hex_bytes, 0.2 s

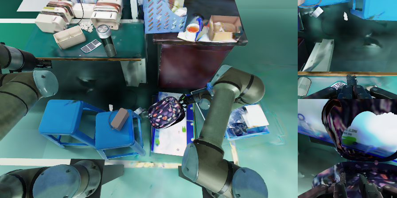R 253 1204 488, -75 66 -1, 13 13 -98, 24. L -464 535 407, 1 87 50, -100 0 2, 1. Camera 1531, -1 91 41, 100 1 0

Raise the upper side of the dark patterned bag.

5BA7FC8167588437F8B8C800800800800800800FFD
